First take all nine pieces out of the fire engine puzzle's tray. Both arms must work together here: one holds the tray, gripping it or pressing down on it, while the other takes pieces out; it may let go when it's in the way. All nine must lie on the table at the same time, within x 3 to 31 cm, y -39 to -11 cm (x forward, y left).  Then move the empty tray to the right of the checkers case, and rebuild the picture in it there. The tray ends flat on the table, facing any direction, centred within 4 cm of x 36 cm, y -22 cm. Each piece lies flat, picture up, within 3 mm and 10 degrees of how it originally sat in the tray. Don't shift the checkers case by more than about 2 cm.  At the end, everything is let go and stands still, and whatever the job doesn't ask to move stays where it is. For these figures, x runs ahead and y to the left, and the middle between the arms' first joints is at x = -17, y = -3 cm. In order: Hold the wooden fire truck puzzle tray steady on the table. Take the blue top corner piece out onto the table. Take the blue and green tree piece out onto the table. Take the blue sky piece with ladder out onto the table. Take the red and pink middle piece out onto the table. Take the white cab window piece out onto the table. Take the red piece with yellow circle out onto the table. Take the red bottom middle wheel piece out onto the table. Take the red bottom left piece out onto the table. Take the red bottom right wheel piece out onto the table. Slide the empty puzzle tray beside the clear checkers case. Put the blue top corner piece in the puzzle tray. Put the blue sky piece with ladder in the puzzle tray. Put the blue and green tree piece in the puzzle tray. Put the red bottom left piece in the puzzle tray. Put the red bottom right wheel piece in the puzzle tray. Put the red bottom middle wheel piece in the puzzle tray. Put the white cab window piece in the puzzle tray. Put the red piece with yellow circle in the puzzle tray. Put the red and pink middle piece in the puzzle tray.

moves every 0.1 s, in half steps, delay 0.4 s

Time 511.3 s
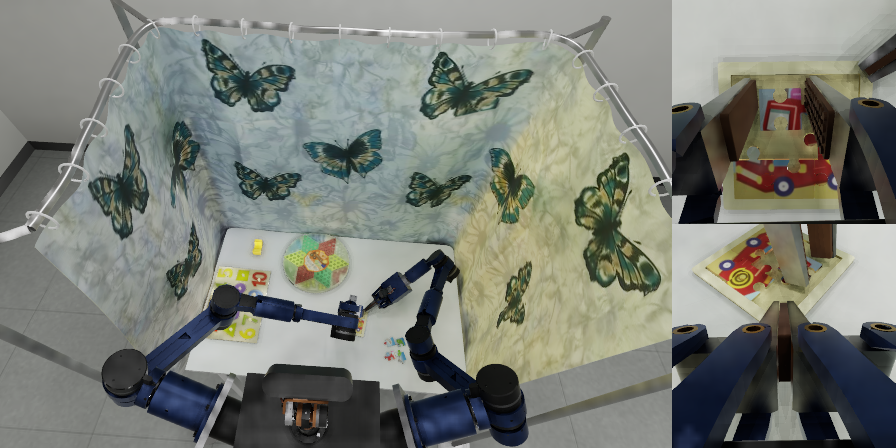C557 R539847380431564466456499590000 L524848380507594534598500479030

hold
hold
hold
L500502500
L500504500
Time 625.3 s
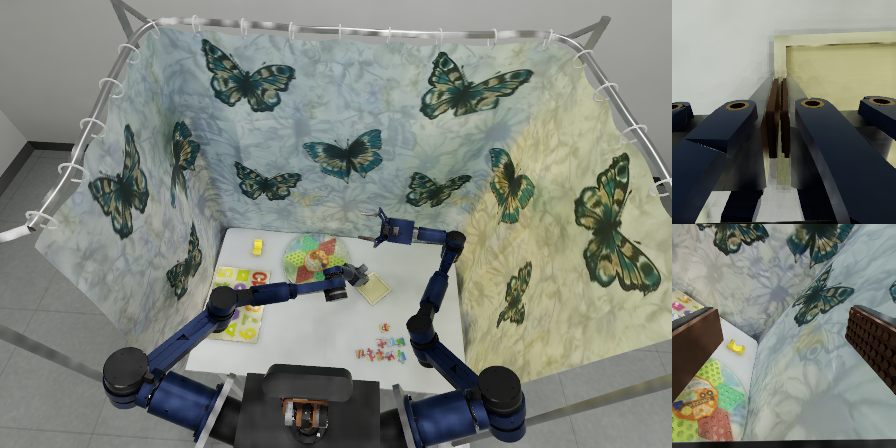C557 R525769426401502517511434574075 L540848415541584536564501423002

L502500503
L502500503
L503500505500502500500
L503500505
L504500502
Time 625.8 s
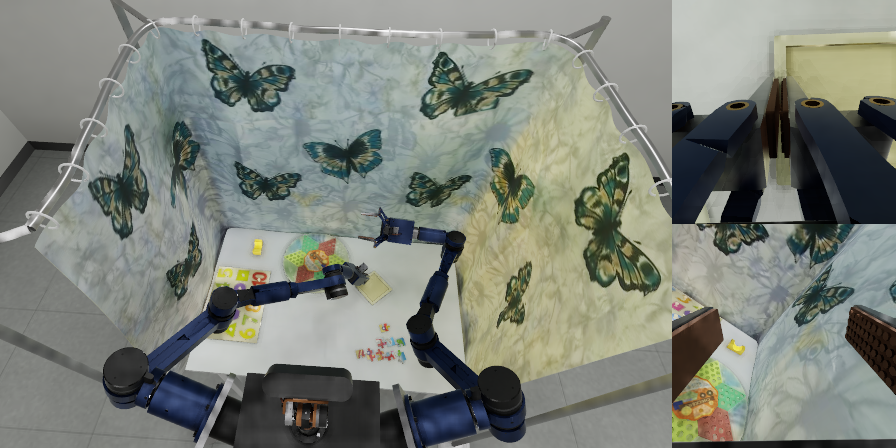C557 R525769426401502517511434574075 L540848416542584534563500422002

hold
hold
hold
hold
L500500500500502500518
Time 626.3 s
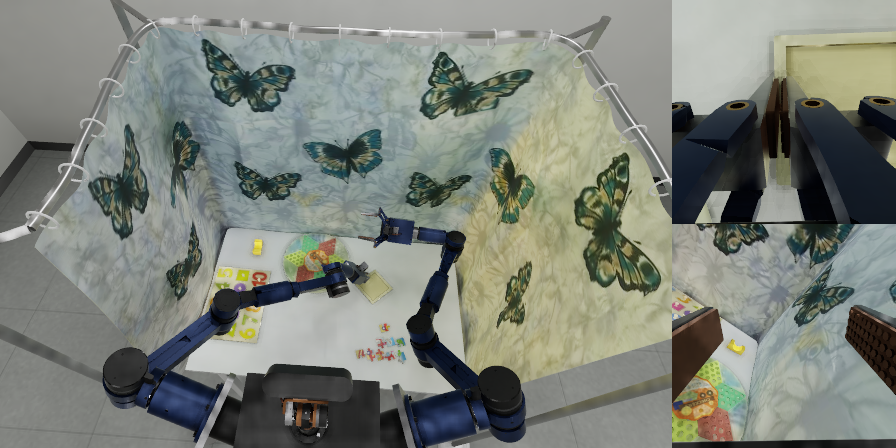C557 R525769426401502517511434574075 L541848417543584534562500422002

L500500500500502500518
L500500500500500500514
hold
hold
hold
hold
